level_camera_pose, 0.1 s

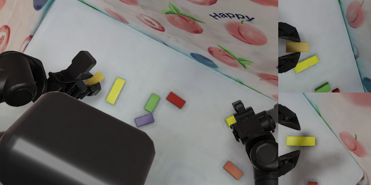R 334 1113 113, 19 96 22, 41 12 -90, 55. L -147 1099 231, 35 89 30, 66 -1 -75, 29. Camera 1168, 0 99 17, 100 0 0
R584778278519596522541512410055 L463775308535589530566499425029

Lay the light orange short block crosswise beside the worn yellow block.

R584778278519596522542512410055 L468775303539589523552499415018
